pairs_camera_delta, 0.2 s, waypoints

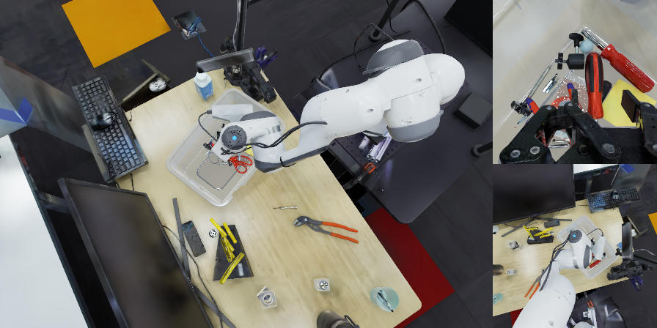R -35 -111 1240, -1 -11 99, 100 -3 1, 56. Camera 1252, 0 -28 -96

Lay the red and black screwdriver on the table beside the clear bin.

position x=+1 y=+0 z=+1 rotation rx=-0.1 ry=+0.2 rz=+0.0 grip=-1
